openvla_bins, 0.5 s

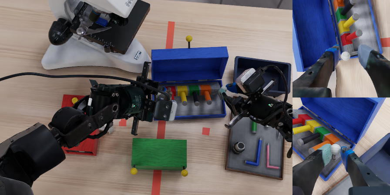R 194 -18 870, -57 -37 73, 73 -63 25, 15. L 38 -2 842, 61 -7 79, -18 96 22, 25. Camera 890, 0 -35 -94

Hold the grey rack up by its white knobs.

128 128 128 128 128 128 0 120 122 122 87 131 68 73
